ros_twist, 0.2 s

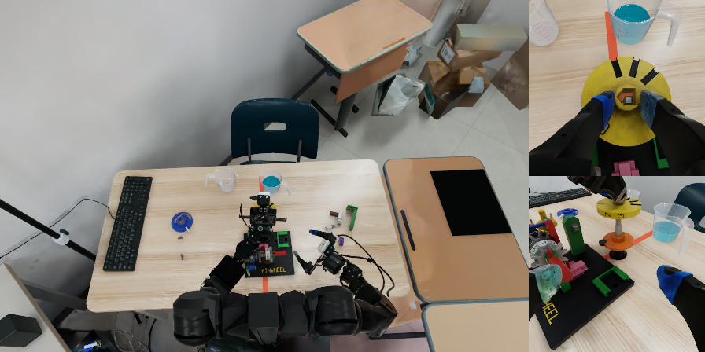R 275 -142 130, 65 75 -14, 75 -66 0, 91. L 403 -8 142, 71 -7 -70, -11 -99 -1, 24. Camera -87 -10 1242, 50 0 -87, -3 -100 -2

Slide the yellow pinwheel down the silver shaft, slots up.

right_twist: {linear: {x: 0.000, y: 0.000, z: 0.000}, angular: {x: 0.00, y: 0.00, z: 0.00}}
right_gripper: {position: 0.092}
left_twist: {linear: {x: -0.002, y: -0.003, z: -0.027}, angular: {x: 0.00, y: 0.01, z: 0.00}}
left_gripper: {position: 0.009}
